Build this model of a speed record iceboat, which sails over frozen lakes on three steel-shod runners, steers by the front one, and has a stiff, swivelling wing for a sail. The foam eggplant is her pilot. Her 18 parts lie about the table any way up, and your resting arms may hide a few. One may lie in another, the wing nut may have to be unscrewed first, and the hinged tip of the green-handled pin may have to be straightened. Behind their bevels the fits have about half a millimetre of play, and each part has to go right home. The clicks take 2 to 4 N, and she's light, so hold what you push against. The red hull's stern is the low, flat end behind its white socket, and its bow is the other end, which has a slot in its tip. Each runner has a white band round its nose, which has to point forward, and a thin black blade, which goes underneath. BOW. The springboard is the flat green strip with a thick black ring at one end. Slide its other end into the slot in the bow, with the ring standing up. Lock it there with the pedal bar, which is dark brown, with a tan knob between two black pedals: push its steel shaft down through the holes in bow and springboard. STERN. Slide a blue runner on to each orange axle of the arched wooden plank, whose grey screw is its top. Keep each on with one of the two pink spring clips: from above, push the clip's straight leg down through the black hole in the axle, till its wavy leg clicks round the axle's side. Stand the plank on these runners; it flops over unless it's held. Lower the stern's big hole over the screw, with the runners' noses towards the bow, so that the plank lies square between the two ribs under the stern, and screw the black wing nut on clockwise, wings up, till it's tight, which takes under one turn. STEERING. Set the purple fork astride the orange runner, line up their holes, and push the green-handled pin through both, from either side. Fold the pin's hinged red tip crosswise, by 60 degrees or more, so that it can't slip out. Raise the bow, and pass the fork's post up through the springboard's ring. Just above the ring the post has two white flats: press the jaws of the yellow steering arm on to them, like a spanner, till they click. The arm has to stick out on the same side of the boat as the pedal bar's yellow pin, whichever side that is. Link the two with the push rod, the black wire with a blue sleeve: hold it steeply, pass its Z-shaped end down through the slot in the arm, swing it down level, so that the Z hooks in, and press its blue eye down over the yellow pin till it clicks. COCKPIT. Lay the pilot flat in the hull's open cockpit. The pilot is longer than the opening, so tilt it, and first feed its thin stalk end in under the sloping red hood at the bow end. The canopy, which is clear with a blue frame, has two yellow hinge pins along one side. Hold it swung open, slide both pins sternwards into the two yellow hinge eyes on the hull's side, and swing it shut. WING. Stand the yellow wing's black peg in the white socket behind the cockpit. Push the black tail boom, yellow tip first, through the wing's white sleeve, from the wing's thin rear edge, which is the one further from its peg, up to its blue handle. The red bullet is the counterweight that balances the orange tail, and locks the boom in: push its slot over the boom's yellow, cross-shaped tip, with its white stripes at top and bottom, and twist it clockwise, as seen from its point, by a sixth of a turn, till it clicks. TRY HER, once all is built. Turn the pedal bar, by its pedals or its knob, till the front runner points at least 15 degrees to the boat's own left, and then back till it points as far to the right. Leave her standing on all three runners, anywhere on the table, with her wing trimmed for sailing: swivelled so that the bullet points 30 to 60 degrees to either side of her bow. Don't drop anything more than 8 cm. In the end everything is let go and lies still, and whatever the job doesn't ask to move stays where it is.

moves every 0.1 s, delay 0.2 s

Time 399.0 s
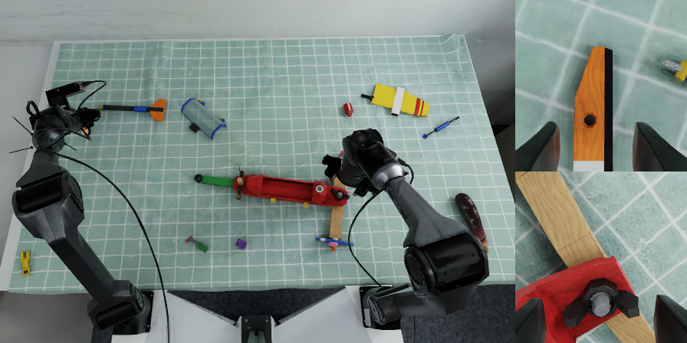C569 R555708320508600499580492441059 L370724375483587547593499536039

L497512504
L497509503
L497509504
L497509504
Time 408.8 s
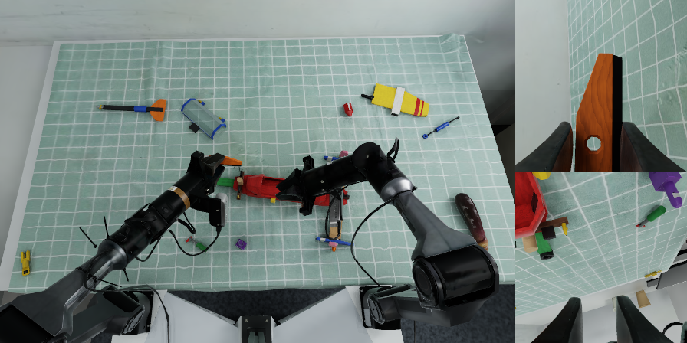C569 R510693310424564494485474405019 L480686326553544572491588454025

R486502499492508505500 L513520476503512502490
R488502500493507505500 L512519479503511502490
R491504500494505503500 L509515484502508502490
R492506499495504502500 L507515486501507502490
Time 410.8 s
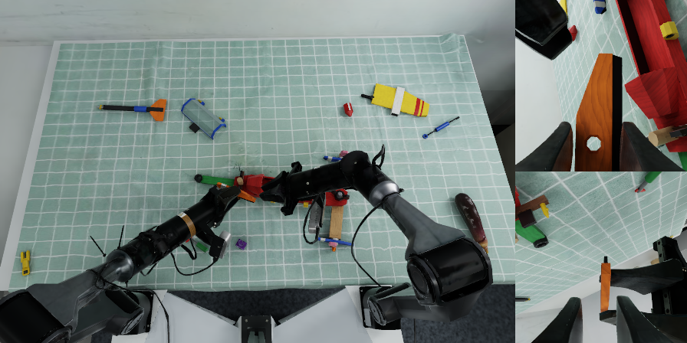C569 R502694310418558497477463410019 L487697312567542561476590464025

hold
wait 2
R497502499
R493505498500500501500
R489508497
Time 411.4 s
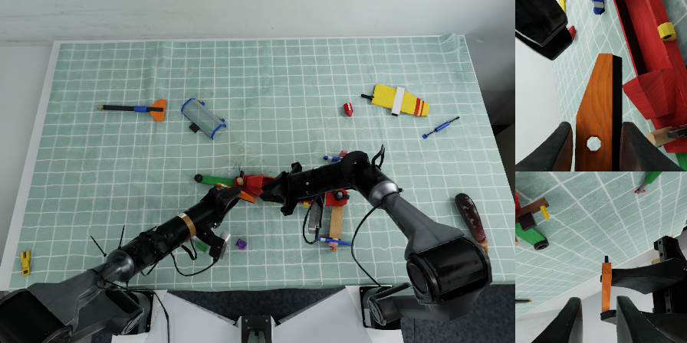C569 R502694310418558497477462410019 L487697312567542561476590464025

R488509496500500501500
R488508497
R492505498
R494504500
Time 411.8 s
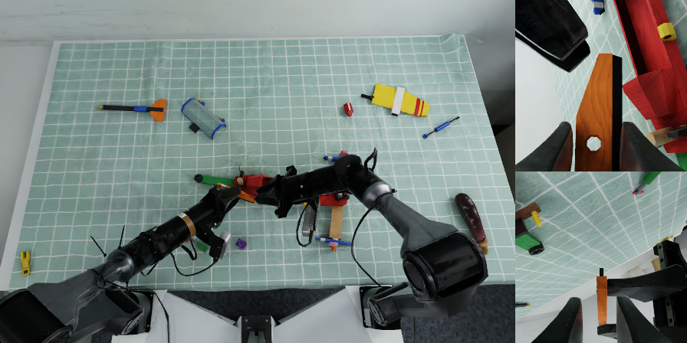C569 R498697309418557497476460411019 L487697312568542561476590464025

R494504500
R493505500
R494504500
R494503500
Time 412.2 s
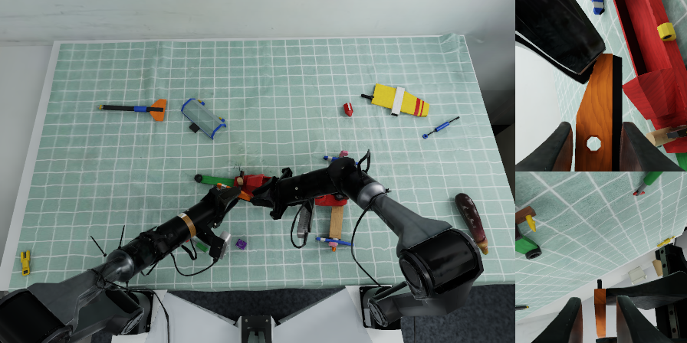C569 R496699309418557497476460411019 L487697312568542561476590464025

R494503500
R496502500
R498501501
hold
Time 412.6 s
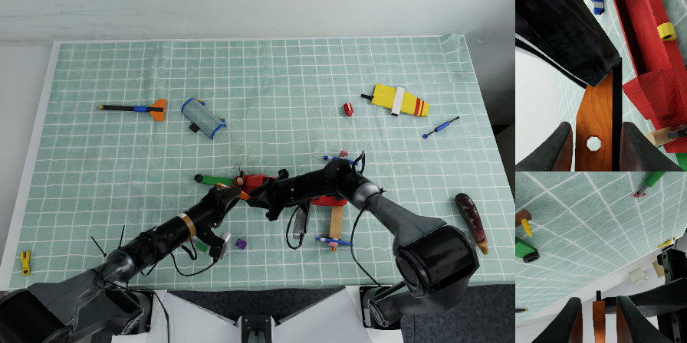C569 R494700308418557497476460412019 L487697312568542561476590464025

hold
R499499500501499501481
R499499500501499501481
R500499500501499500495
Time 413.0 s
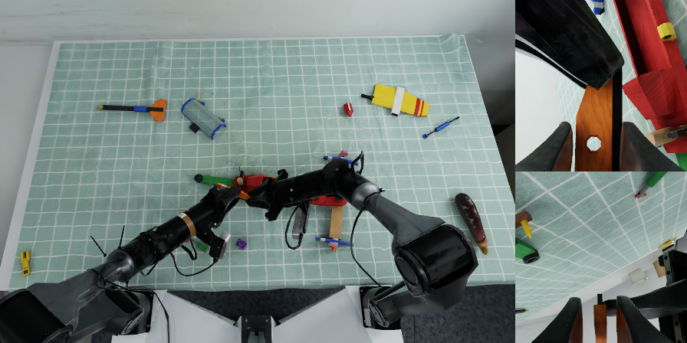C569 R494700308418557497476460412012 L487697312568542561476590464025

R500499500501499500495
R500499500500499500495
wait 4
L501500500500500499517
L500500500500500499517
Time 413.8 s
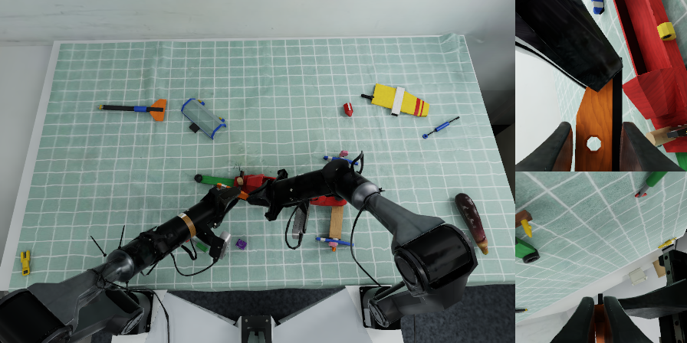C569 R494700309418557497476460411006 L487697312567542561476590464025

L500500500500500500511
hold
hold
hold
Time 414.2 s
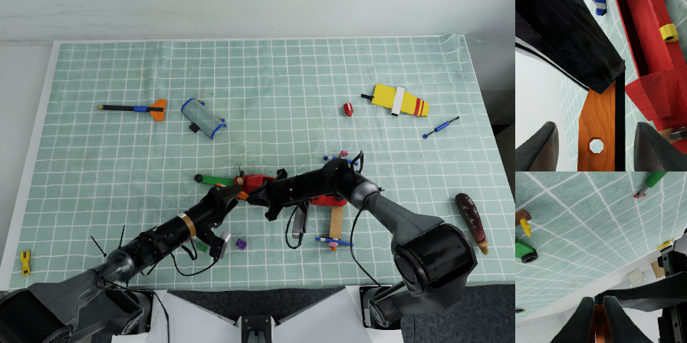C569 R494700308418557496477461411006 L487696312568541561477591465041

hold
hold
hold
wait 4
L497497497
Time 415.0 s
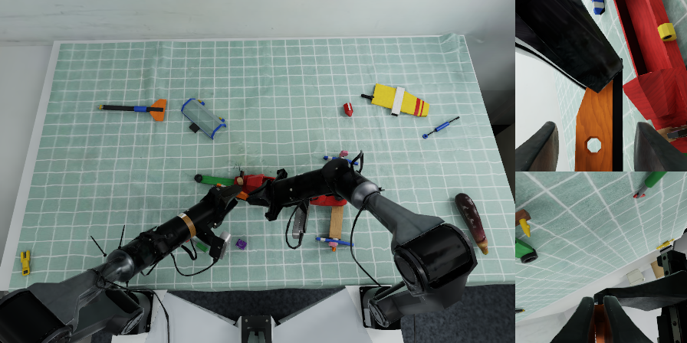C569 R494700308418557496477461411006 L487697312568542561476590464041

L493495494
R500497501504500499495 L486491488
R501495503507500498495 L481487483
R504494506514500496495 L485489487
R506494510519500494495 L491494493
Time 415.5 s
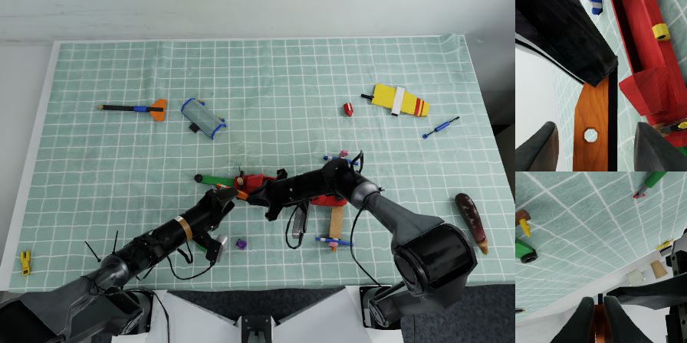C569 R494700308418557496477462410006 L484695308568542561477590463041

R508497512523500492495 L496496498
R509501512523500490495 L497496500
R511506512523499489495 L497495501500499499500
R511508512523499489495 L496495502499497498500
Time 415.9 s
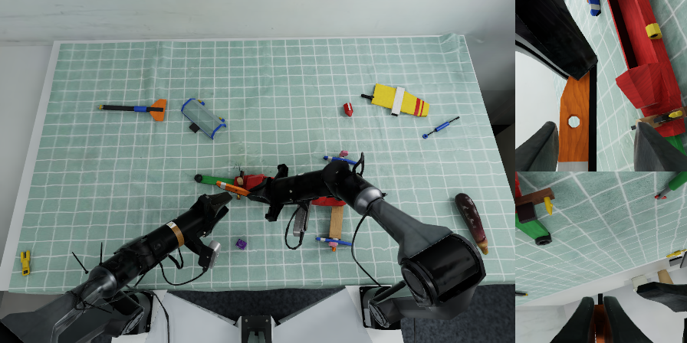C569 R495698311421561506477480405006 L482694306568543560476590463041

R512512512523499489495 L491494504495492496492
R513514513522499488495 L487491507492488493492
R512515512518499489495 L484490509489484490490
R510513511515500491495 L484488512488482489493
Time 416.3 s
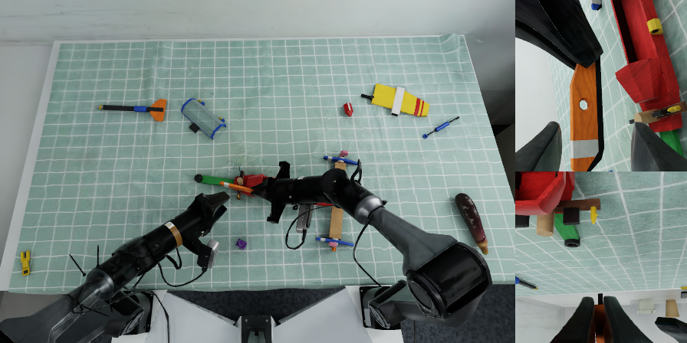C569 R498702314429567521480509402006 L479694307565544562481588457034

R507508507509501494495 L485487513488482489491
R506505505505502496495 L485486514488482488493
R505503503502502498495 L486486514488482487495
R504503502 L487487514489482487500
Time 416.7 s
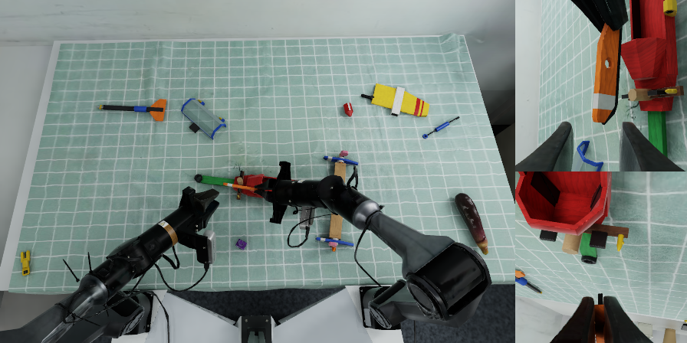C569 R499704317433569527483522404006 L474692310556547568501582442022

R504503502 L488487514489482487500
R504503502 L489487514489482487500
R503502501 L489487513489482486500
R502501501 L490487512489482486500
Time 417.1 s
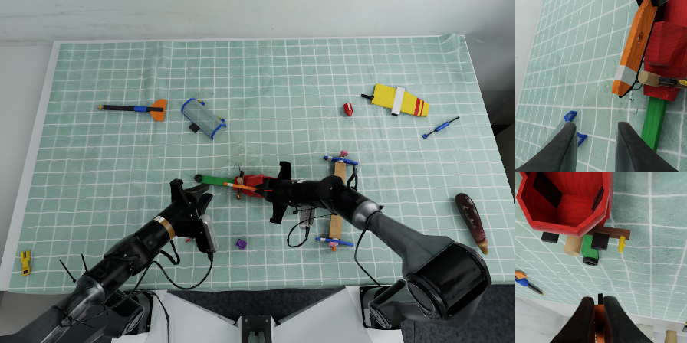C569 R499704316434569528483522404006 L470691313549550571520573434020

L491488512489482486500
L491488512489482485500
L492489511489482485500
L492491511489483486500
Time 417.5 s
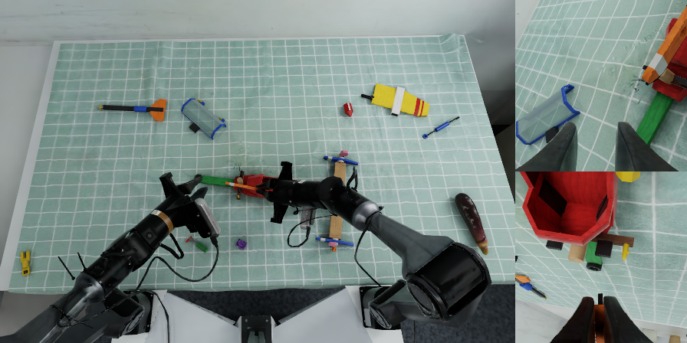C569 R500705317435570529482523404006 L466689316542554573543559432020

L493492510489483486500
L494494510489483486500
L497495508492488490500
L497496508492488490500
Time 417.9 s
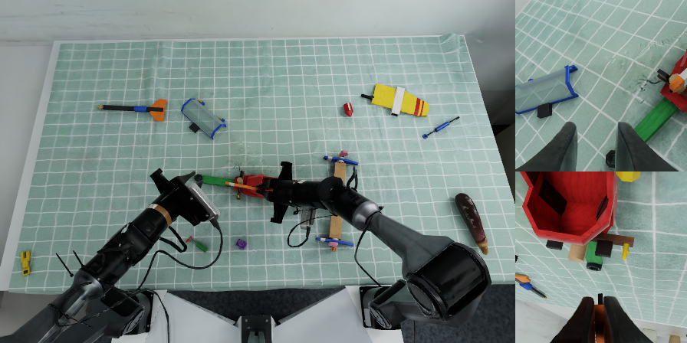C569 R500705317435570529482523404006 L464688318536557573564542435020

L496496508491487490500
L496495508490484488500
L497495508489483487500
L498496506492488490500
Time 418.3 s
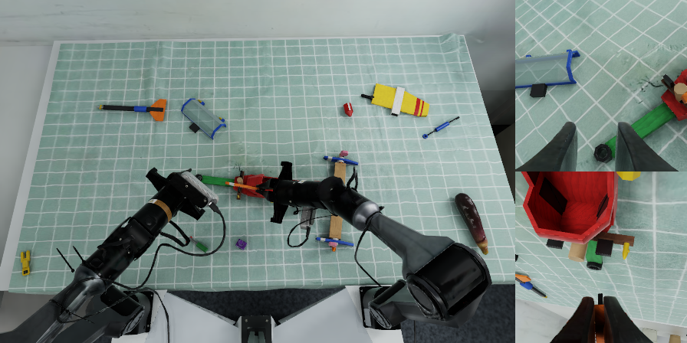C569 R500705317435570529482523404006 L462687319532561572577527442020

L500497505497494495500
L501497503
L501496503
L501496504
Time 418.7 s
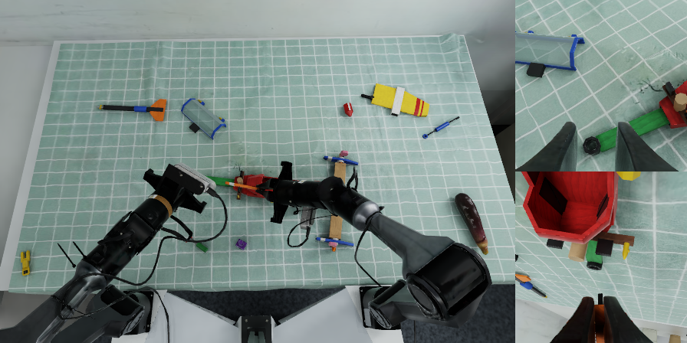C569 R500705317435570529482523404006 L461687320529564571586515451020

L501496503
L501496503
L501497502
hold
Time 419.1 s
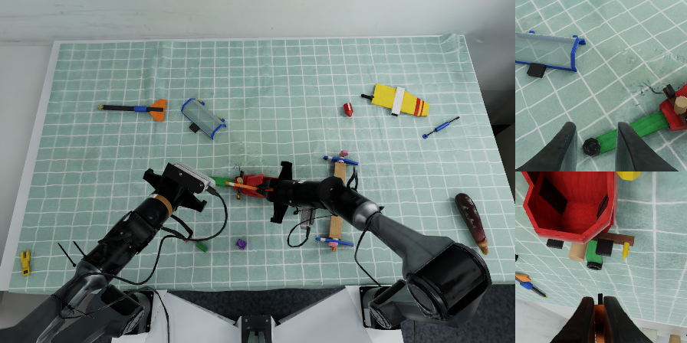C569 R500705317435570529482523404006 L462687321529564571586514452020

hold
L499500502496495496500
L498500503492489491500
L499501503489485488500
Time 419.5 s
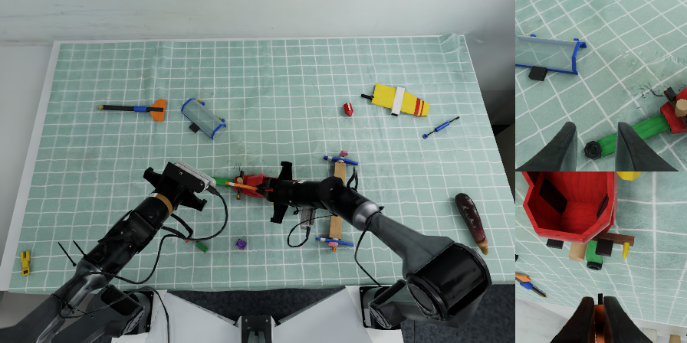C569 R500705317435570529482523404006 L462686321529564571587515452020

L499502502487483486500
L499502501487482486500
L500502501487483486500
L501502500487482486500
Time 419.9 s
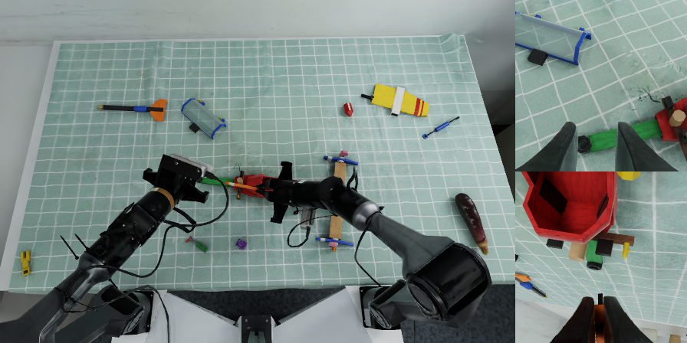C569 R500705317435570529482523404006 L461686322526568569594500465020

L502503500487483486500
L503503499486482486500
L503503499486483486500
L504503498486482486500
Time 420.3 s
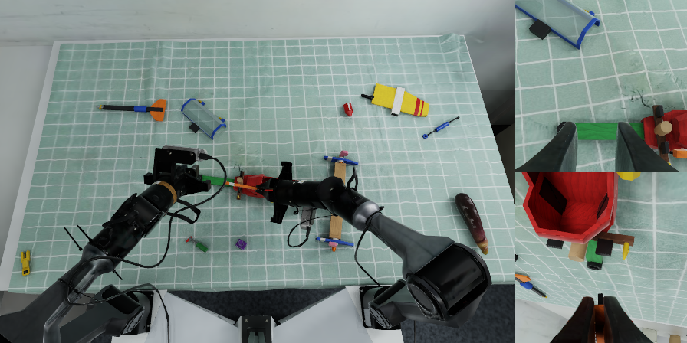C569 R500705317435570529482523404006 L462687323523574563597481488020

L505504498487482487500
L505504497487482487500
L506503497487482487500
L507503496486483487500
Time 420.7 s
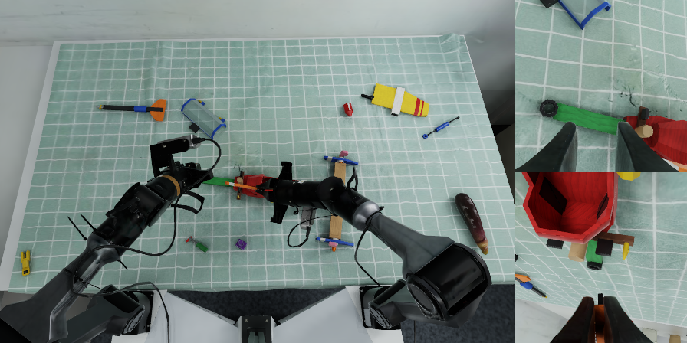C569 R500705317435570529482523404006 L463687323521580557594467511020

L508503496486483488500
L509504495486483488500
L509504495485482488500
L510504495485482489500
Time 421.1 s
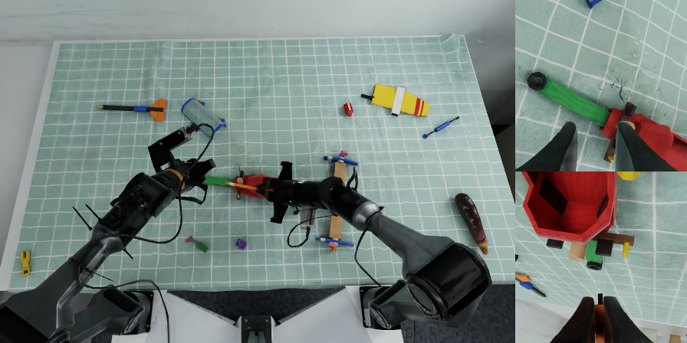C569 R500705317435570529482523404006 L466688322522584549584458534020

L510504494485482489500
L511504494485482489500
L511503493485482489500
L512503493485482490500
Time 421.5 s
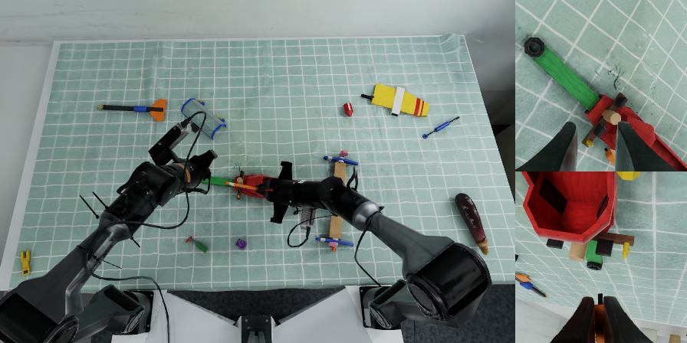C569 R500705317435570529482523404006 L469689322523589540569456557020

L512503492485482490500
L512503492484482491500
L513503491484482491500
L513503490484482492500
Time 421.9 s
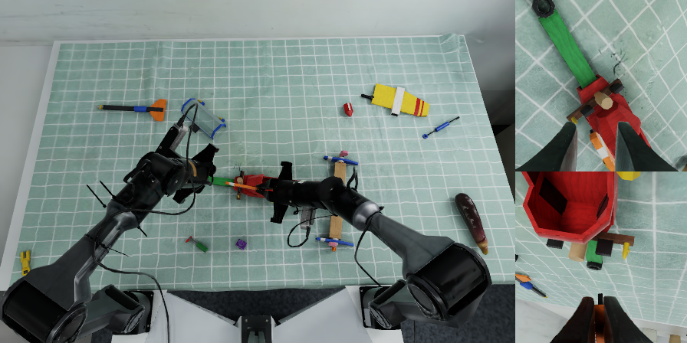C569 R500705317435570529482523404006 L473689320525592531551460576020

L513503490484482492500
L512505490485484493500
L511505491487486494500
L509505492490489495500
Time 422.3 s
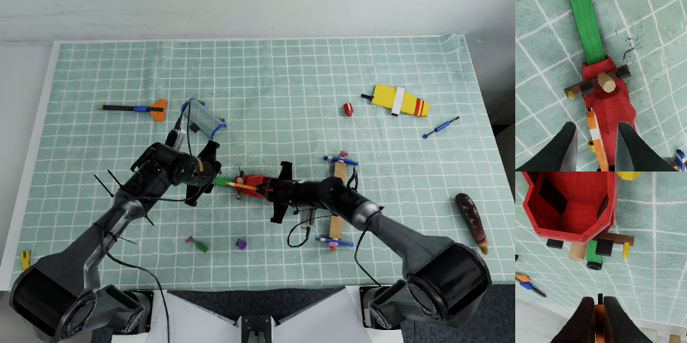C569 R500705317435570529482523404006 L477690319528594522531470590020

L507506495493493497500
L506507497496497498500
L505508497497499499500
L505507498
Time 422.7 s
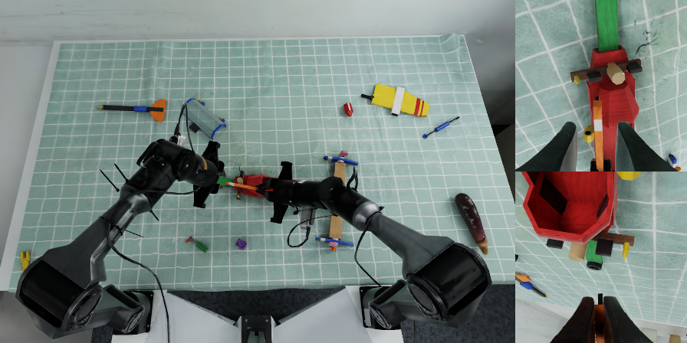C569 R500705317435570529482523404006 L479692318529594517521476595020

L504505498
L504504497
L503503497
L503503496
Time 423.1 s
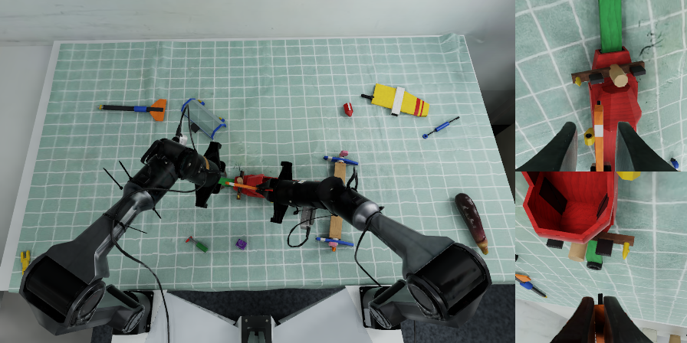C569 R500705317435570529482523404006 L479693318529594516520478595020

L503503496
L503503496
L502502497
L501502498
hold
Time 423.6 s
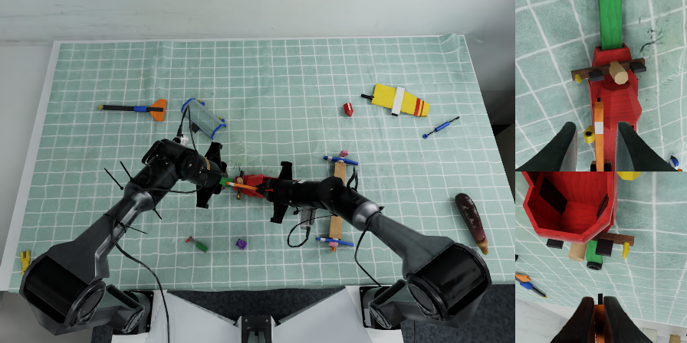C569 R500705317435570529482523404006 L480694318529594516520478595020

hold
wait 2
L501504501
L502508502500499500500
L504512504
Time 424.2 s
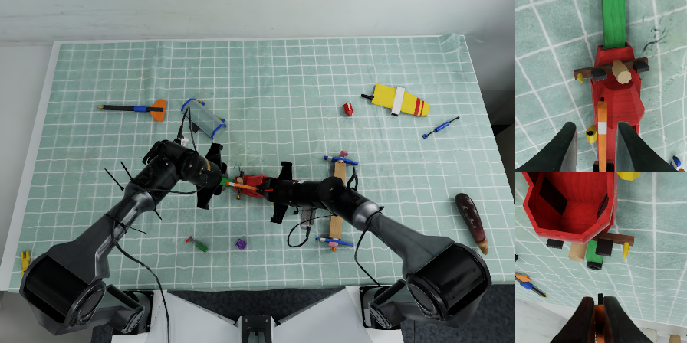C569 R500705317435570529482523404006 L480694317530594515520478595020

L505514505500499501500
L504513505
L502509503
L501507503
